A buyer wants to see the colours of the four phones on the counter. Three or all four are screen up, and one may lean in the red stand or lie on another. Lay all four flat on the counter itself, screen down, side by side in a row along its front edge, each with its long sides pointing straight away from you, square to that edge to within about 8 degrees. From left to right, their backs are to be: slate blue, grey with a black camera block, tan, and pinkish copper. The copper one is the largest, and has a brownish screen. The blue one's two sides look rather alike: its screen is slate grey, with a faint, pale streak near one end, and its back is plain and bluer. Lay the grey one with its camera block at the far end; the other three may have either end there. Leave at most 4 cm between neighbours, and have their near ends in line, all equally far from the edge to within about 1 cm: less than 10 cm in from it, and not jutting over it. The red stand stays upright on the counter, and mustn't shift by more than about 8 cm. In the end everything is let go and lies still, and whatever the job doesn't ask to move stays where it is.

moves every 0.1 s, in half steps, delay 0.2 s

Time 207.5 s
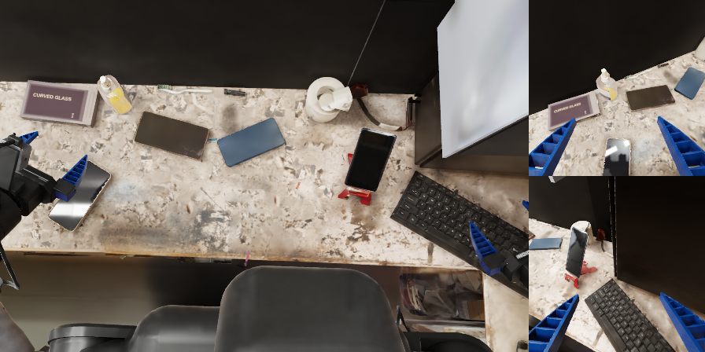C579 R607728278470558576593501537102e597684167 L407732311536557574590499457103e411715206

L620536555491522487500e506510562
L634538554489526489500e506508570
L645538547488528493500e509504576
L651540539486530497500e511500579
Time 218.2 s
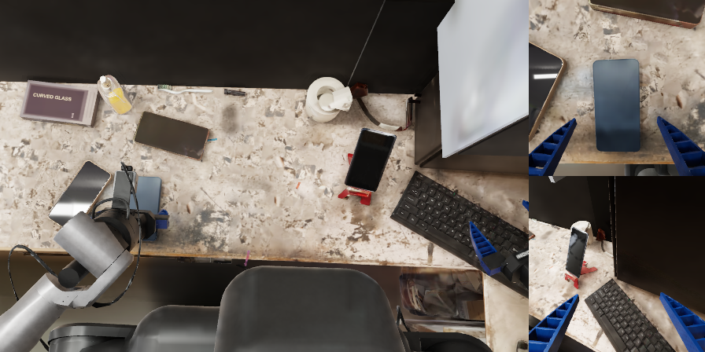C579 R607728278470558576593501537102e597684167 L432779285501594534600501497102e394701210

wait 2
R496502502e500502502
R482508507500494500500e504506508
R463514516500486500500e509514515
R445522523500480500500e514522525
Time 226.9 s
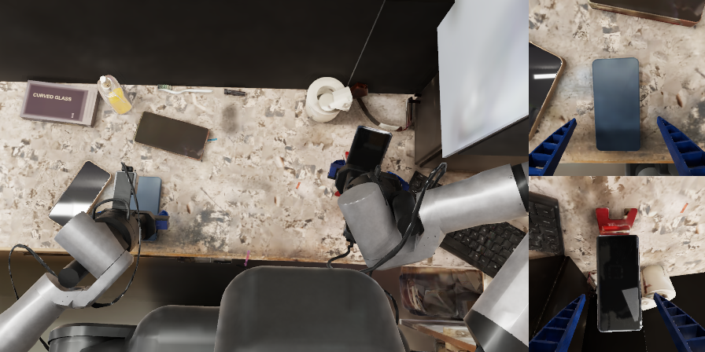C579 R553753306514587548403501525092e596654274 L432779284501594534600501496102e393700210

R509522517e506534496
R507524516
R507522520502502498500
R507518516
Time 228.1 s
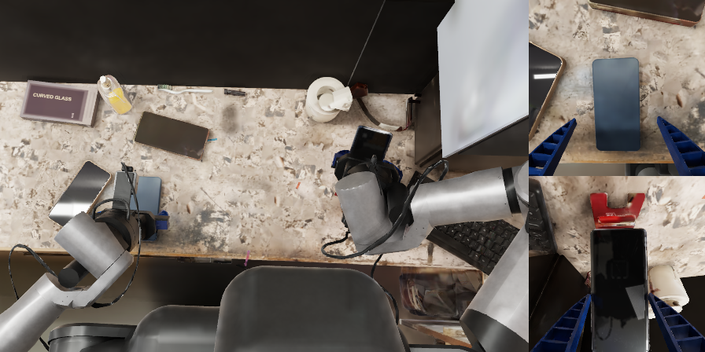C579 R555760313517585550404504527073e596663274 L432779284501594534600501496102e393700210

R505480512
R505476516
R499472512
R496470502
R496466500
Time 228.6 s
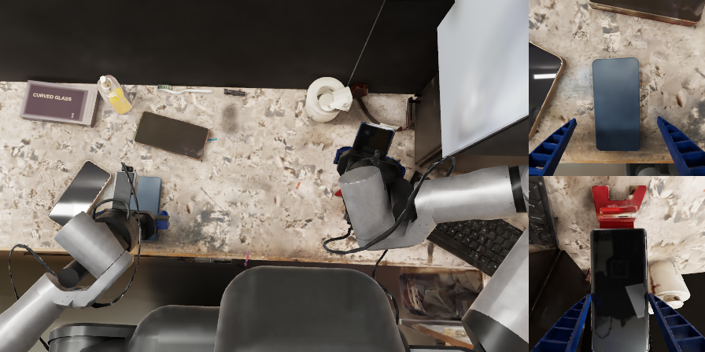C579 R556757314517585549404504527073e597661273 L432779284501594534600501496102e393700210

R498468500
R498470498
R496470492
R496474492
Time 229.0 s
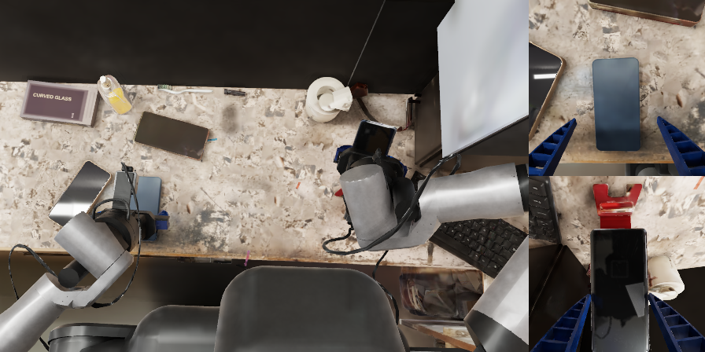C579 R555752313517585549404504527073e597657273 L432779284501594534600501496102e393700210

R498484498
R500492502e496486502
R502496502e494488504
hold
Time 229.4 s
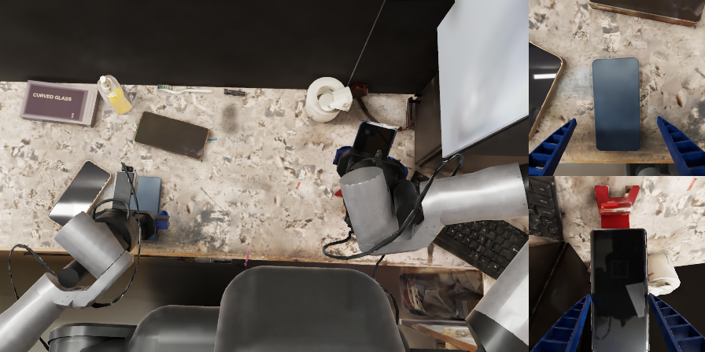C579 R554748312517585549404504527073e598655273 L432779284501594534600501496102e393700210

hold
hold
hold
hold
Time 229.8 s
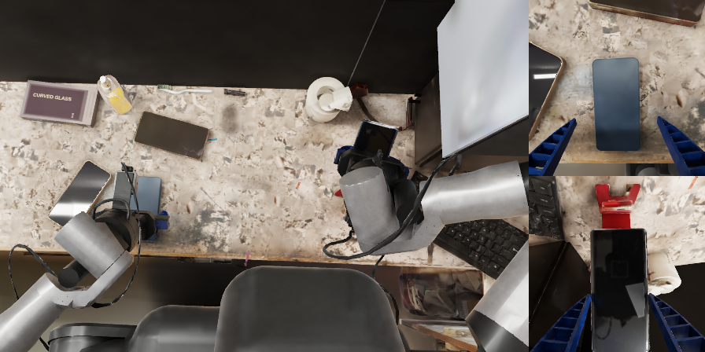C579 R555748312517585549404504527073e597654274 L432779284501594534600501496102e393700210

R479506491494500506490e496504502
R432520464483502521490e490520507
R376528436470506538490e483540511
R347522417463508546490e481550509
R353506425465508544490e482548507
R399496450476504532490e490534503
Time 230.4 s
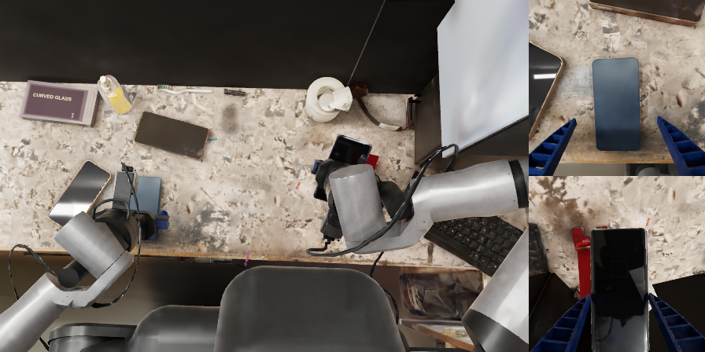C579 R537752302502594535405490531073e595658275 L432779284501594534600501496102e393700210

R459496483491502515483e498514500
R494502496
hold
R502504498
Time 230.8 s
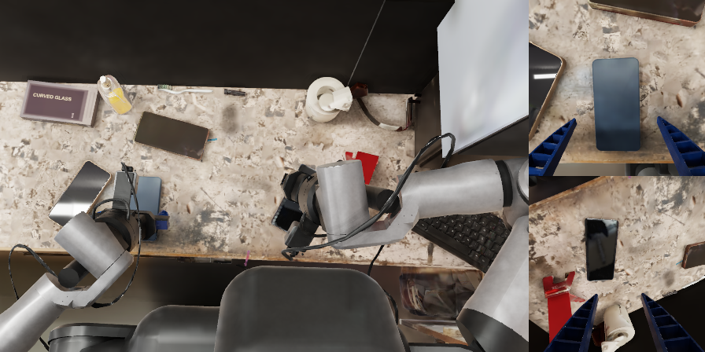C579 R520751293485596522409478535054e593664275 L432779284501594534600501496102e393700210

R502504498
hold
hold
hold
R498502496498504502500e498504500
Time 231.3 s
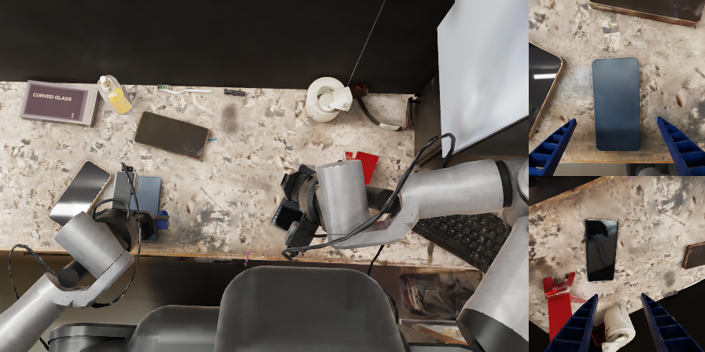C579 R520752293485596521409478535054e593665275 L432779284501594534600501496102e393700210

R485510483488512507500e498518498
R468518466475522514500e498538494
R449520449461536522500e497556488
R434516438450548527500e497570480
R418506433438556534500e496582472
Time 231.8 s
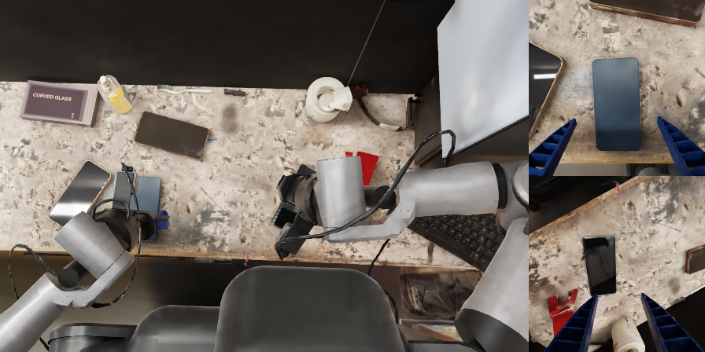C579 R516754288480597511416477550054e593670274 L432779284501594534600501496102e393700210

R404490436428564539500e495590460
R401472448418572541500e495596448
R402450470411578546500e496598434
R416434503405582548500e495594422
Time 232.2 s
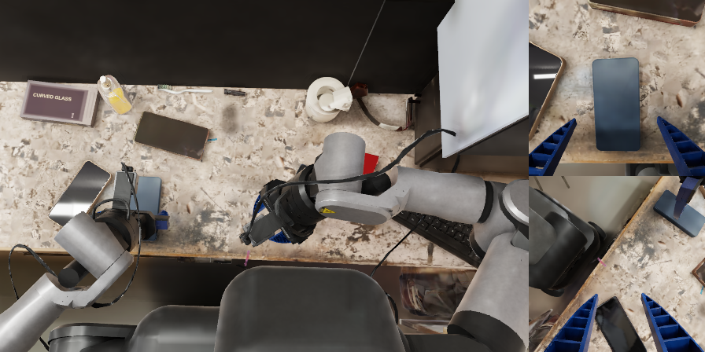C579 R498754274454586479451495587054e592686267 L432779284501594534600501496102e393700210

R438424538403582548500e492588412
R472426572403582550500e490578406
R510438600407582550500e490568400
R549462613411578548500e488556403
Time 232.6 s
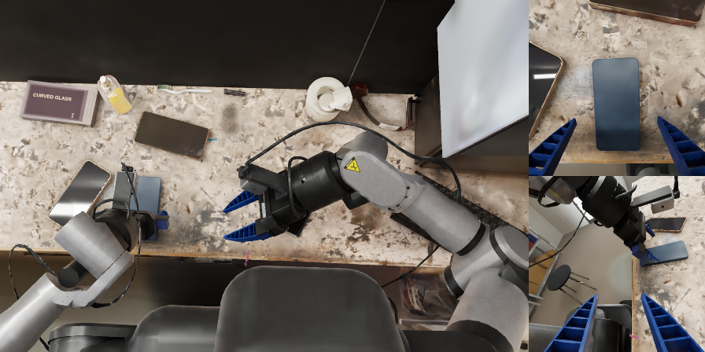C579 R482738276414542472497552585054e590704252 L432779284501594534600501496102e393700210

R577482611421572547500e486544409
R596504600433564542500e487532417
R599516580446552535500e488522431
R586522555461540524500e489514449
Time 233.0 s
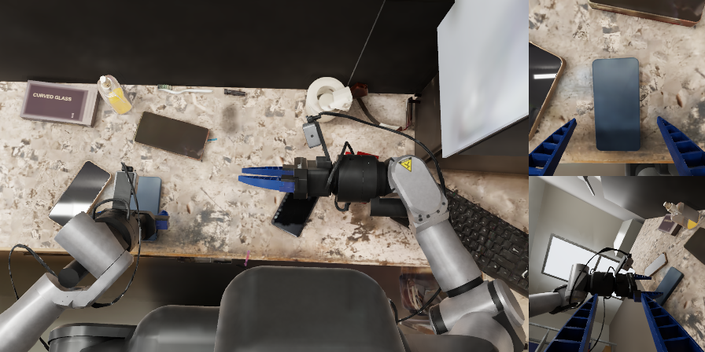C579 R493730298401500511505593536054e588715233 L432779284501594534600501496102e393700210

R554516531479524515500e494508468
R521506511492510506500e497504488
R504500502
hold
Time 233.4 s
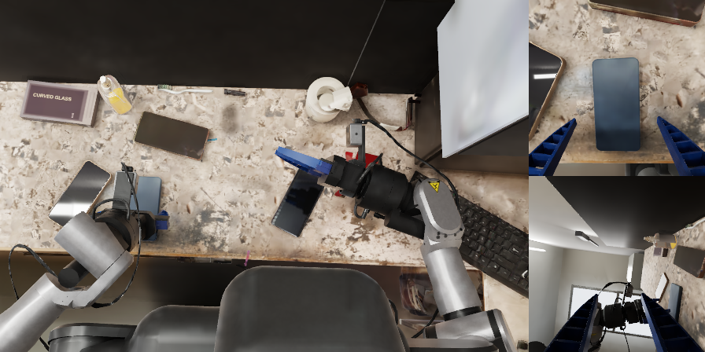C579 R507734308407491536495599513054e586718224 L432779284501594534600501496102e393700210

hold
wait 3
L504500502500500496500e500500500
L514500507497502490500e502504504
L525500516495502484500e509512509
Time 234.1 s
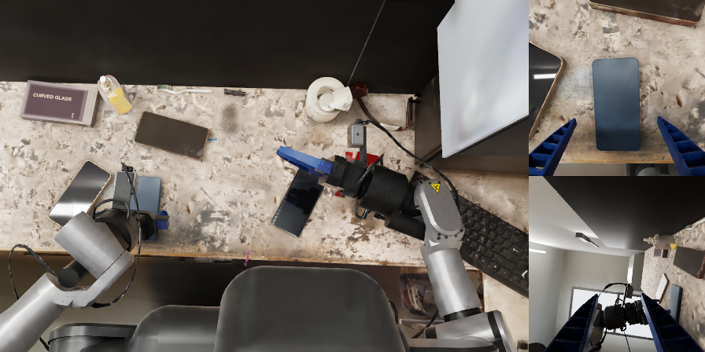C579 R508734308407491536495599513054e586718223 L432779284501594534600500496102e393701210

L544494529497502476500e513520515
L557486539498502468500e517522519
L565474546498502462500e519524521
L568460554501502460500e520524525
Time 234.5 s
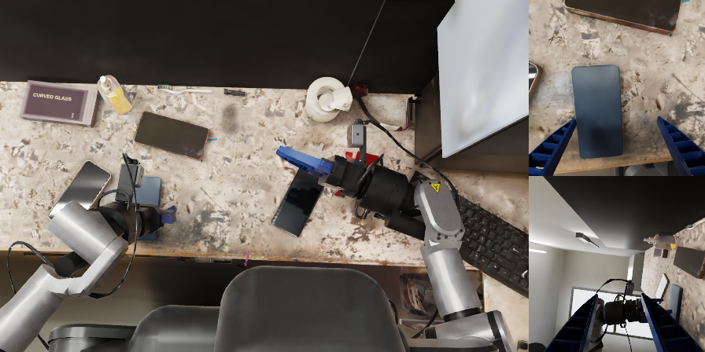C579 R508733308407491536495599513054e586718223 L440778288516594530599485494102e395703212

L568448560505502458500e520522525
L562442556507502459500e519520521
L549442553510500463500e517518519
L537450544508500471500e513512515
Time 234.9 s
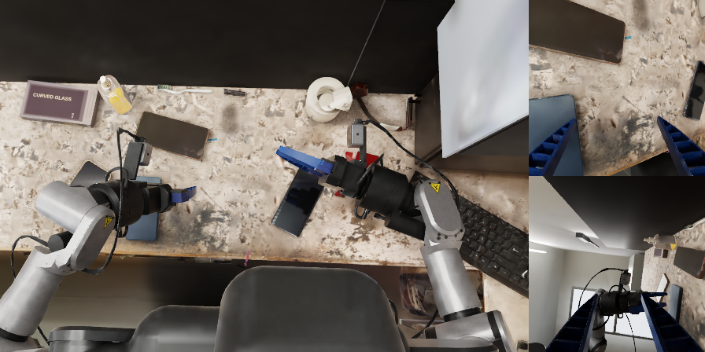C579 R508733308407491536495599513054e586718223 L454770298544585530590457490102e399707217

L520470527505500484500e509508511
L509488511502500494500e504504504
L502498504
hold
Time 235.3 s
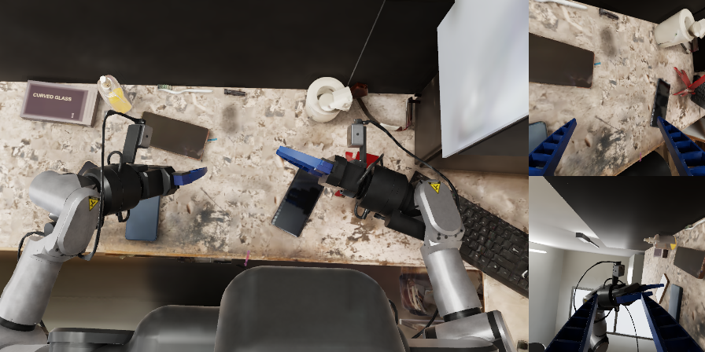C579 R508733308407491536495599513054e586718223 L461761305558575533581443487102e401709220

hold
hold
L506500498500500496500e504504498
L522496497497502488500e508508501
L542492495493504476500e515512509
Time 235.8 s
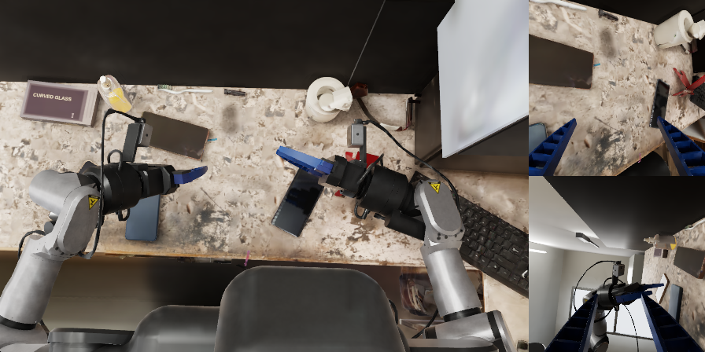C579 R508733308407491536495599513054e586718223 L461761305558574533581442487102e401710220

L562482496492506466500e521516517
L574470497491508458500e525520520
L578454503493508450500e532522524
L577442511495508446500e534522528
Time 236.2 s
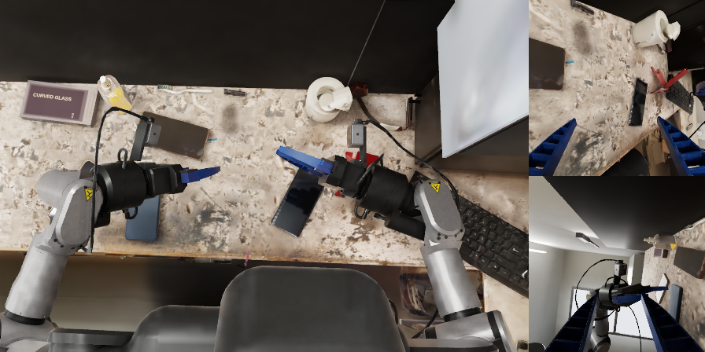C579 R508733308407491536495599513054e586718223 L471758304573562527567427488102e405712222

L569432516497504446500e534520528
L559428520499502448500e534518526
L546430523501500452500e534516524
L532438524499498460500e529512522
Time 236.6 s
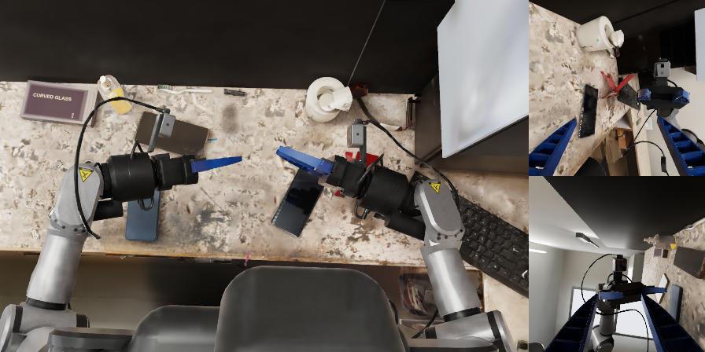C579 R508733308407491536495599513054e586718223 L487745306593530522533406488102e411717227

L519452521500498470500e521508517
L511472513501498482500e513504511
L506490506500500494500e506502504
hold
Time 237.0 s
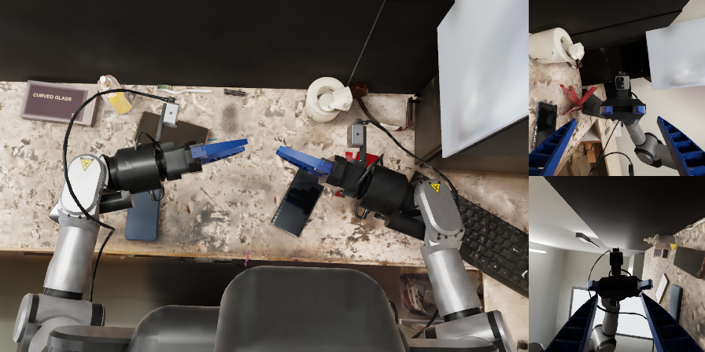C579 R508733308407491536495599513054e586718223 L492733311597504523508401487102e416719231

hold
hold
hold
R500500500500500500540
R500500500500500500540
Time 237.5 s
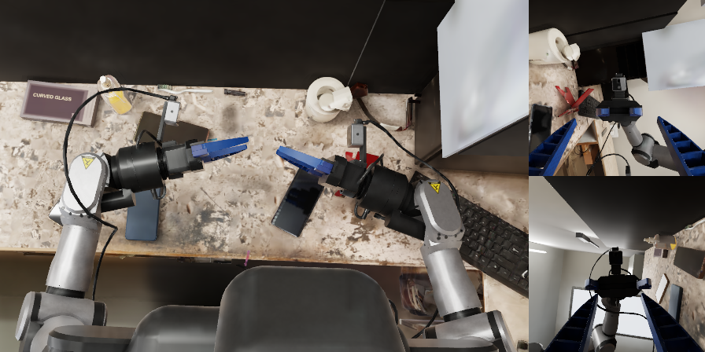C579 R508733308407491536495599513054e586718223 L493732311597503523506401487102e417719232

R500500500500500500534
R500500500500500500515
R500500500500500500506
hold
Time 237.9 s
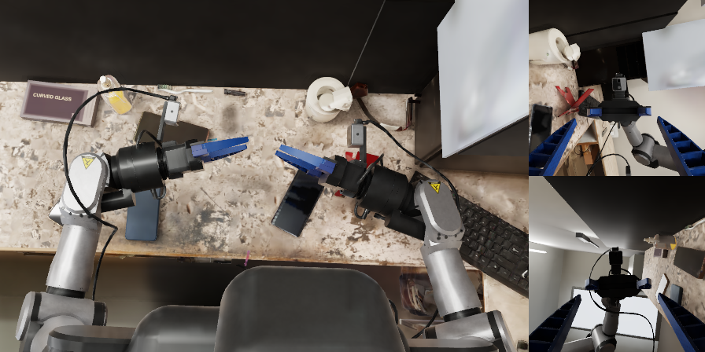C579 R508733308407491536495599513099e586718223 L493732311597503523506401487102e417719232

hold
R492502495504496498500e500500504
R471506480515486489500e501498516
R443514461531474478500e500496530
R426522445544462469500e499492544
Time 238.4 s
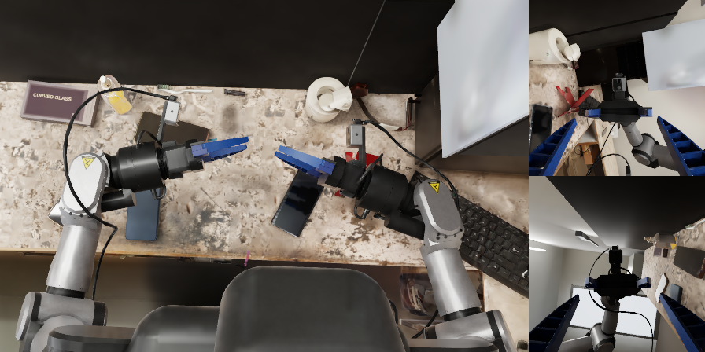C579 R506734307406491534497599516101e586718225 L493732311597503523506401487102e417719232

R421534427558452462500e500488556
R429550416572442459500e498482566
R448568411579432457500e495476574
R475582419583424455500e493472579
